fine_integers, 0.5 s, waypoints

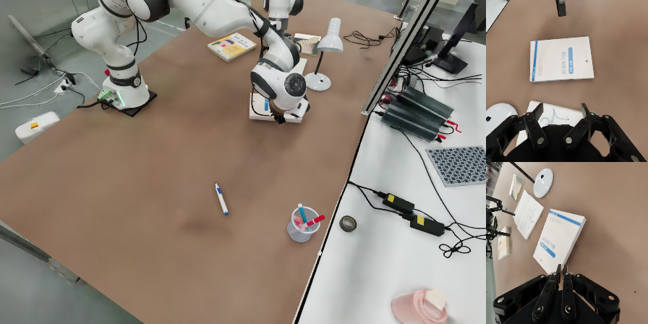R 621 -347 89, -26 48 -84, 71 -49 -50, 10. L 504 -78 96, 18 -31 -93, -92 -38 -6, 88. Camera 861 -1163 862, -24 54 -80, 88 47 6
62109,-34689,8878,-23089,-11178,428,1006,50354,-7803,9645,24385,-16542,4913,8777

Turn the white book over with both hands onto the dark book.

63972,-34237,8765,-22672,-8080,920,18,53522,-11378,5064,24199,-15297,5275,8833
